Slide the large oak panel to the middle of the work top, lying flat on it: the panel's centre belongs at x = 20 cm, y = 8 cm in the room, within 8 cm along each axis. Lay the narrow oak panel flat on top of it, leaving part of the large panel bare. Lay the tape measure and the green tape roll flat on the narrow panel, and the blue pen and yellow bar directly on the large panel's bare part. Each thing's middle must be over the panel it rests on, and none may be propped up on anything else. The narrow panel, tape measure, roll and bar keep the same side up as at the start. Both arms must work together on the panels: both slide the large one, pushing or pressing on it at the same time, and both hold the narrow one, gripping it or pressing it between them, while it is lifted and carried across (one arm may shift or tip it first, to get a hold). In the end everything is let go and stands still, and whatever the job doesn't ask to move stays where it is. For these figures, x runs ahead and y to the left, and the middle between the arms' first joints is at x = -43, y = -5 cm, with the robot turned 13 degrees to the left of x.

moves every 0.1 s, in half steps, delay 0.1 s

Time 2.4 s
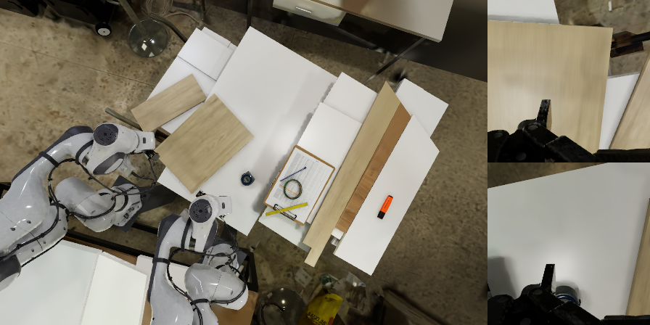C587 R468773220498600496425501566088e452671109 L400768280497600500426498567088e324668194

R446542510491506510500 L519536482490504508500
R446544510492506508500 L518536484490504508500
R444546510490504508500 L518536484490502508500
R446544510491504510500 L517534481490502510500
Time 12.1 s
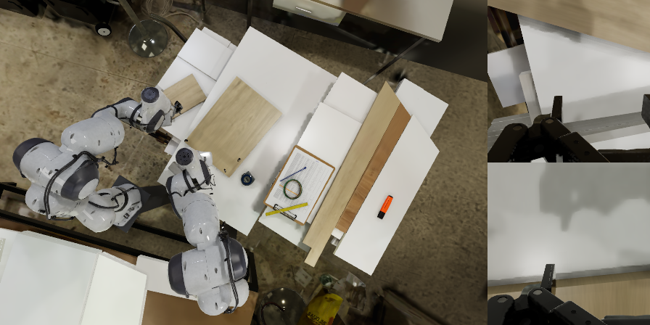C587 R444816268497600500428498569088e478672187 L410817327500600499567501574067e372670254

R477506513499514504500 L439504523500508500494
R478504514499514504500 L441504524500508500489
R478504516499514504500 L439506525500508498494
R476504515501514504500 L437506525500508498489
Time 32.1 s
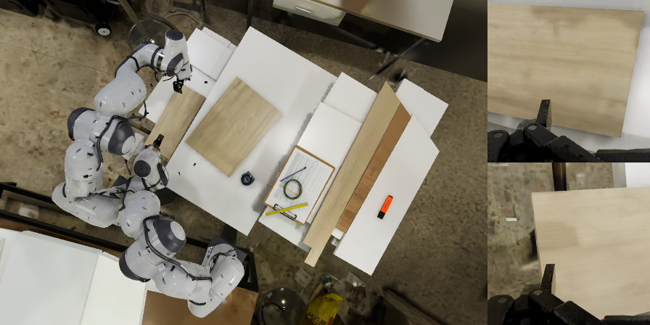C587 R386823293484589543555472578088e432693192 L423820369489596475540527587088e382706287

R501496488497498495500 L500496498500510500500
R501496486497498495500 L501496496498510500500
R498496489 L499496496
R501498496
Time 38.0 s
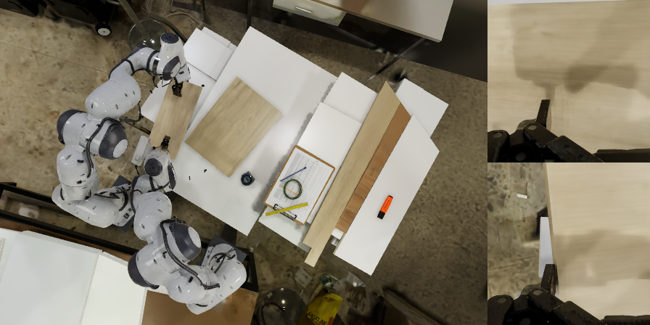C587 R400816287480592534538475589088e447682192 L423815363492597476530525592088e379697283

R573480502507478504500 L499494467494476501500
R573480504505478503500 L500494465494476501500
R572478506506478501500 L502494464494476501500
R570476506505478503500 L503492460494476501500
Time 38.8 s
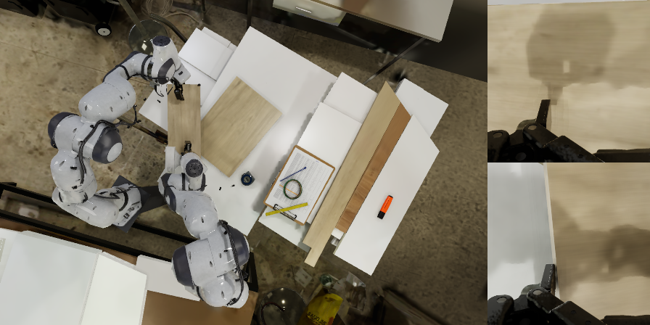C587 R429815279468591525504475597088e481676192 L423813358501597475495525597088e378691279

R565480513505478503500 L509494453494474499500
R564480515505476503500 L509496453496474499500
R564482517505476503500 L511496451496476499500
R563482518505478503500 L513496450494474499500
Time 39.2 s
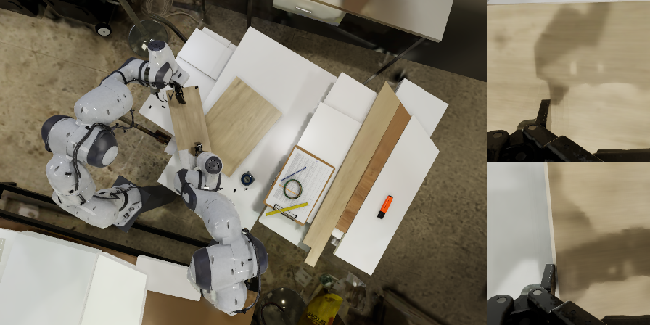C587 R444814276464591518486475596088e494675188 L423813353506597475477525594088e376687276

R561482520505476503500 L513496450494474499500
R561482522505476503500 L516496446494474499500
R561484522505476503500 L518496447496474499500
R560486524505476503500 L521498443496474499500
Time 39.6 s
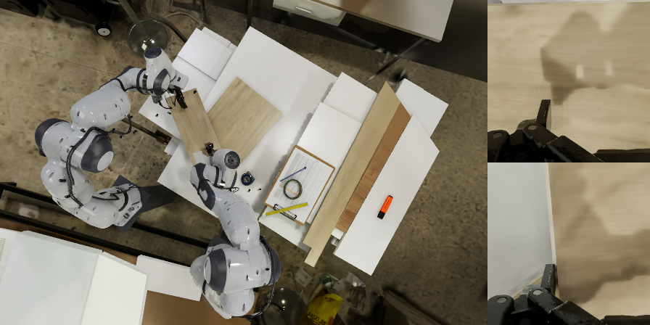C587 R459813275460591511468475591088e503676185 L424813346511597476459526588088e375683271

R558488523505474503500 L521498443497472497500
R558488525505474503500 L524500440497472497500
R557490527505474503500 L526498440497472497500
R557492527503472503500 L529500437497472497500
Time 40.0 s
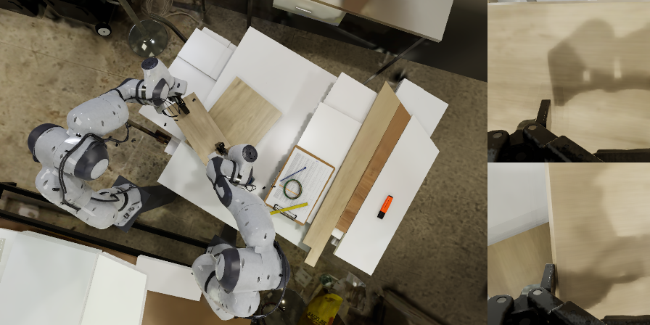C587 R474813275458591503450474583088e510679183 L425813338516597479442526577088e374678266

R555494529503472503500 L531500437497470497500
R553500530503472503500 L531508435498472498500
R549508529503474503500 L535512436498472498500
R521518525503486503500 L528522457498484498500
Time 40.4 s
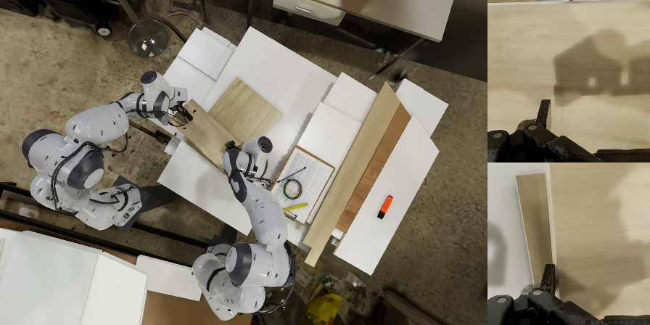C587 R489815276459591494434474570088e516683185 L428815328520597483427526563088e374675261

R493524521 L521526480
R478522516 L517522498
R486516515 L517518496
R493510515 L518512494
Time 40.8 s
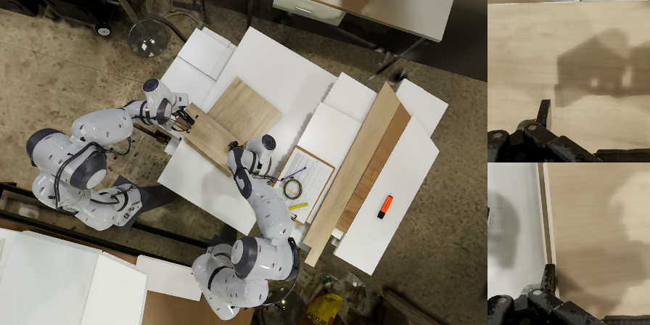C587 R492820276459591493431474567088e519687187 L428821325520597484424526560088e376676261

R491508514 L515508495
R493508511 L510506500
R498510508 L505506503
R506506501 L498504508
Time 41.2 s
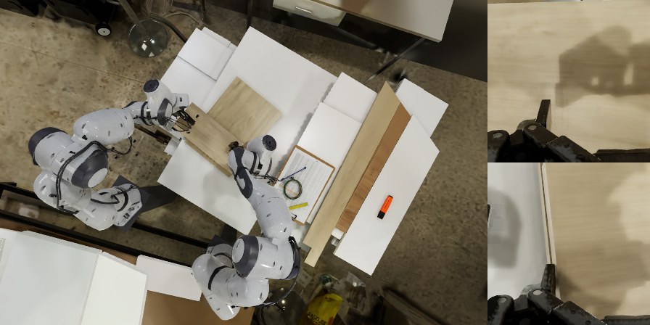C587 R492822277458591493431473567088e520688188 L429822325521596484425526560088e376676262

R513500495 L491500512
R516486493 L488488516
R512476492 L489480514
R505458497495496495500 L494462507505500505500
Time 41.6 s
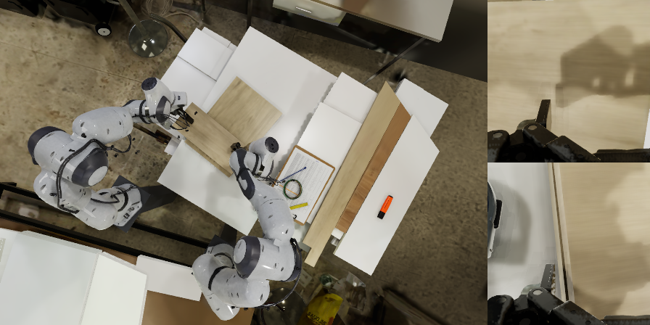C587 R494821275458590494431473567088e520687187 L427821327521596483425527560088e375676262

R503448497490494490500 L495450505509500512500
R502444500489494485500 L498446500511500517500
R502450500491496486500 L498452502511498515500
R504476499494498492500 L493476503506498510500
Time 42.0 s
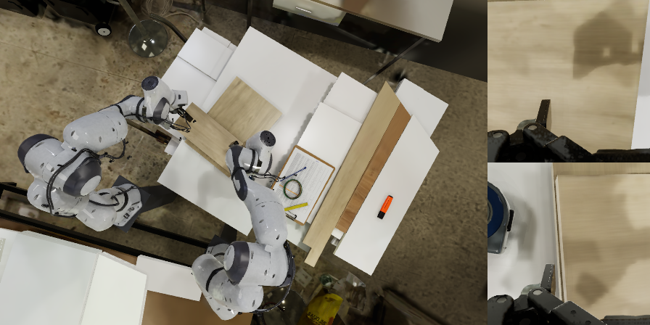C587 R494811274465593487427482566088e514682185 L427812328514598489423517562088e374672256

R505492503 L496494501
R505504503 L498504502
R503502505 L501502504
R501500504 L501500504
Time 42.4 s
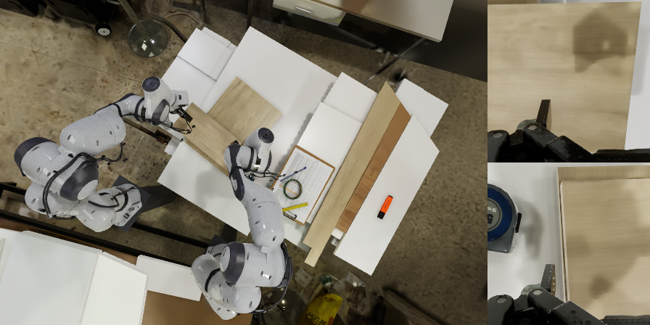C587 R495809274467593484426485566088e512681185 L426810327511599491422514561088e373671254

R501500504 L501500504
hold
hold
hold
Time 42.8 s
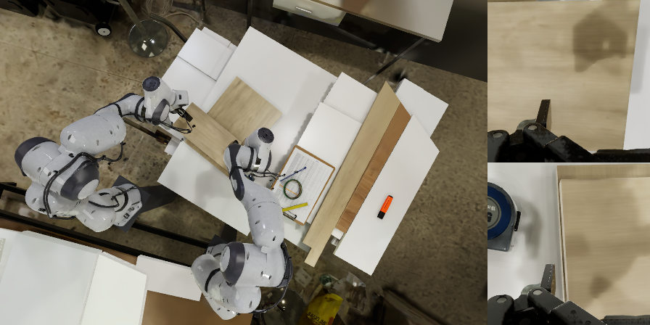C587 R495809274467593484426485566088e512681185 L426810328511599491422514561088e373671254

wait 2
R509492496502500498500 L511500488
R517486489 L524500477500502500500
R532474476503498497495 L538498459502504500500
R537468472501496494495 L544496451502504500500
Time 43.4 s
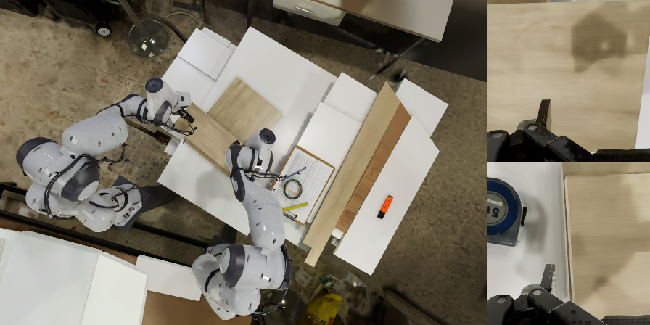C587 R498808273468594486426485565088e512679183 L429810325511599491423514562088e374671253

R542464470501496494492 L544494449502504502500
R538466470503496495500 L544496451503504503500
R540468470503498497495 L544496452503504503500
R540468468503498495500 L544496451
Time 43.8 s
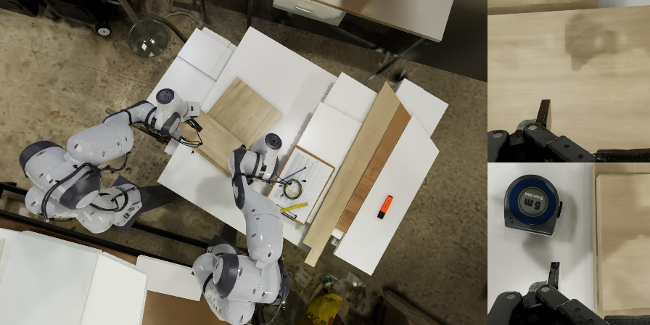C587 R506801268473595486424487563080e507674177 L439809314509599492425512565088e376670249

R539466472503496495495 L544494452502504502500
R537466472503496495500 L544496452503504503500
R538466470503496497495 L546496451503504503500
R539468472503498497500 L546496451
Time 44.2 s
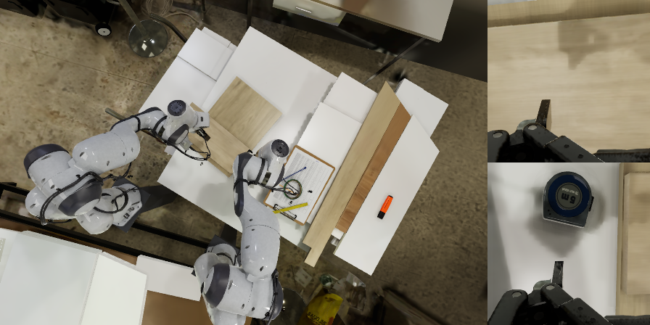C587 R515794262477597488422489561074e502669171 L449809304508599492427511568088e378669246

R540468470503498497495 L544496452503504503500
R539466472503496495500 L545496455503504503500
R538466470503496495495 L547496453503504503500
R537466472503498495500 L545498455
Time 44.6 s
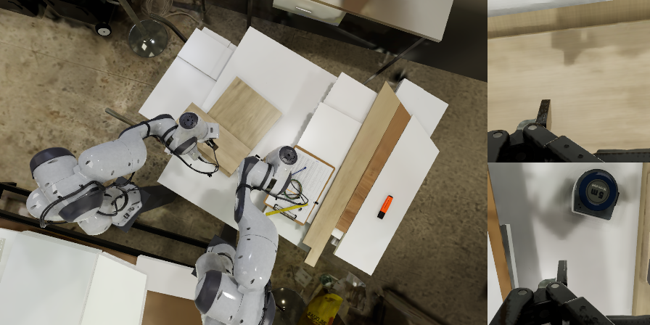C587 R524788257481598490420491559069e496665166 L459808293506600494429509570088e381670243

R540468470503498497494 L546498453502504502500
R541466472503496497500 L546498453502506502500
R542468470503496497494 L547496453
R539468472503496495500 L547498453503504503500
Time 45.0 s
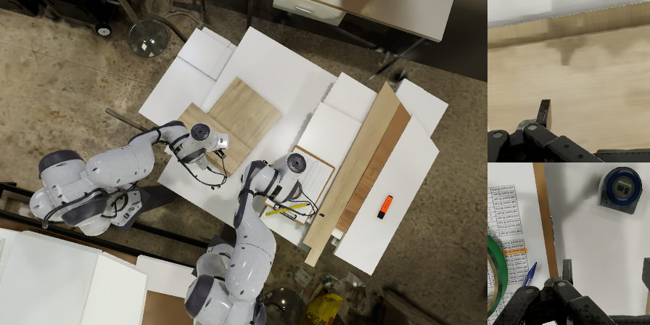C587 R533781251485599491418493557062e490663163 L469807283505600494432507573088e384671241

R540470470503496495495 L547498453503504503500
R540472470503498495500 L547498453503504503500
R542476469503498497495 L547496455
R544480469503496497500 L545496455504504501500
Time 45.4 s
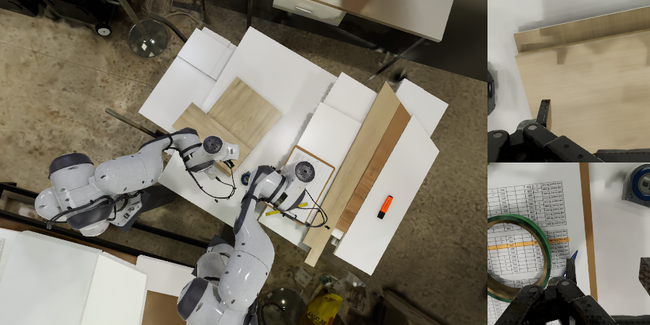C587 R542775246490599493417495556057e485662160 L479807273503600496434505575088e388672238

R546484469505496497494 L548498451
R546484469505496495500 L547498453503504503500
R546488467505498495494 L547498455
R546492469503498495500 L547496455502504502500
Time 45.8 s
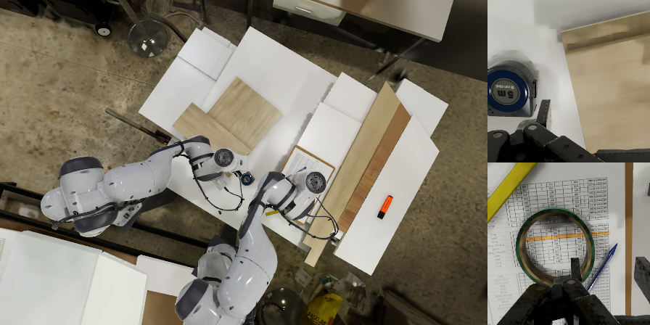C587 R552772239493600495416497553050e484661158 L488806263502600497436503577088e393675236

R548496468503496495495 L547496453502504502500
R545498471503496495500 L545496457503504503500
R527498481 L530498474
R522498484503498497500 L523500481
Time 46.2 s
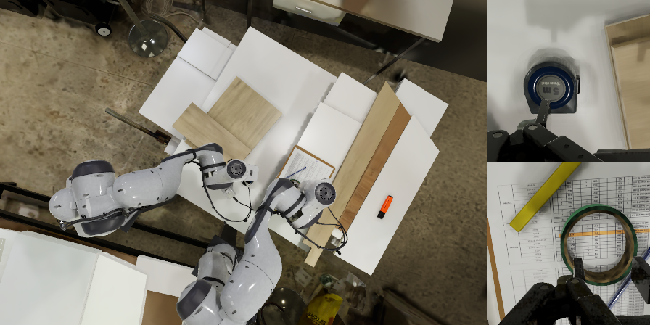C587 R562772233496600497415498552045e484661157 L498806253501600499439502579088e398678234

R522498486 L520498484502502500500
R527498481503498497500 L524496477
R520498486 L519498478
R512498492 L512500491
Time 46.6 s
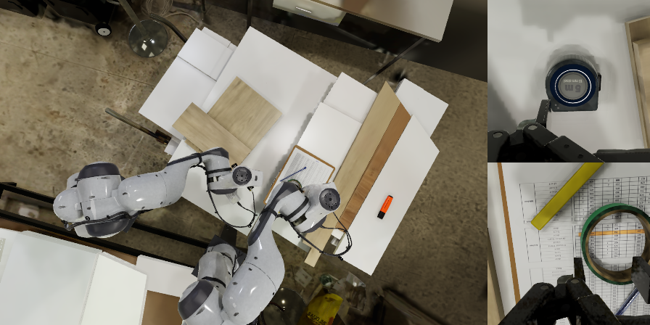C587 R566772230498600499414499551045e484661157 L502805248500600499440501580088e400679232

R510500494502498498495 L509500496
R510498494502498498495 L510498492
R510500494 L511498488502502500500
R508498494 L512500491
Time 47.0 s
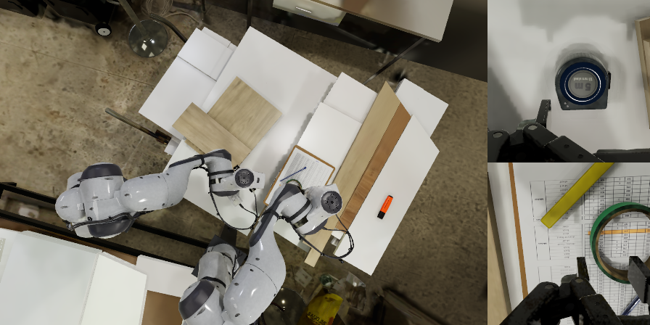C587 R568772229499600499413500550040e485661156 L504805247500600499440501580088e401680232

R509498496 L512500491
R509498496 L510498494
R504498499 L503498497
hold
